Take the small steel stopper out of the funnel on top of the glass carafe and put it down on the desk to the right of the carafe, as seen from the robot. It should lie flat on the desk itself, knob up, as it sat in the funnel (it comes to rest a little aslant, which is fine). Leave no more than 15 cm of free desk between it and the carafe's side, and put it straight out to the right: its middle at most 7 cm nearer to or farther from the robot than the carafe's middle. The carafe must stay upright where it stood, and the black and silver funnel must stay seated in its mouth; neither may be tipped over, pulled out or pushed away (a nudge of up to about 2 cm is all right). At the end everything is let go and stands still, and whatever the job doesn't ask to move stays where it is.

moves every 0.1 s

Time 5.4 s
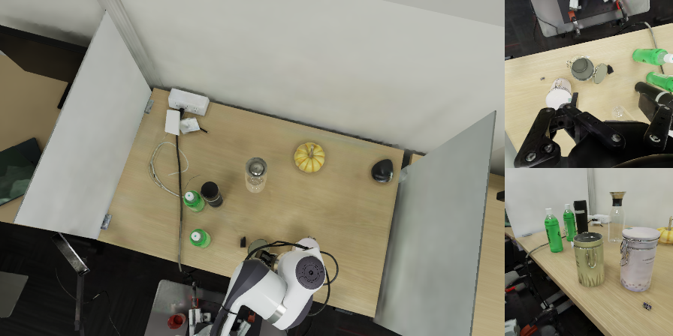C575 R515793254484599503413484547088e457736154

R498503515500500499460
R496506529500500499460
R495507535500500499460
R493508544499501499460
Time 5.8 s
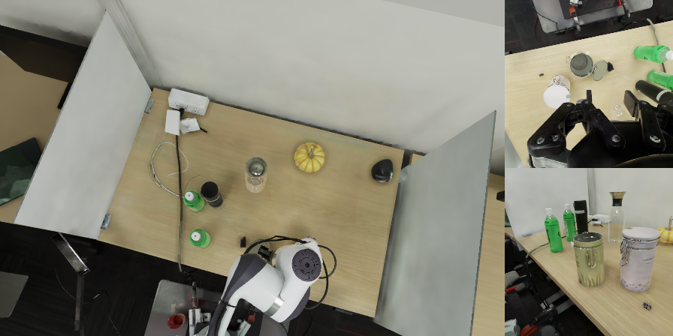C575 R514795259486599503412486546048e458736157

R492507550499501499469
R492505554500502499476
R494502543500502499492
R494501543
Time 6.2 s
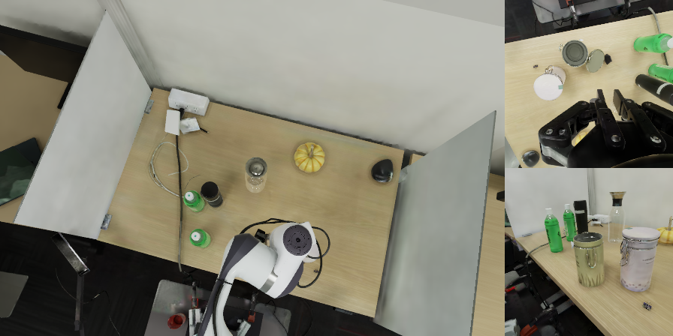C575 R513798271488599502412489546020e460734165

R493501546500502499500
R492501551
R493500542
R493502544500502499500
